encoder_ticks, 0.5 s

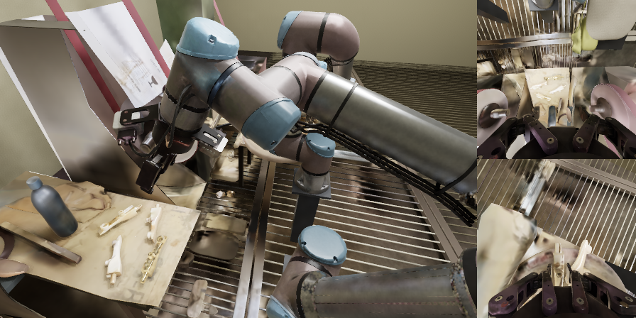R joints -13 -86 128 -132 -90 -128, 32 -673 64, 0 0 -100, -43 90 0, 35. L joints 71 -126 111 -102 -81 -14, 376 290 416, 47 1 -88, 2 100 2, 88. Camera 112 627 768, 20 -76 -62, -97 -24 -1
1895,1071,3499,548,1019,591,35,2856,617,3316,893,1131,1885,88

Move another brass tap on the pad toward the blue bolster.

2057,1114,3405,603,1019,1103,49,2856,617,3316,893,1131,1885,88
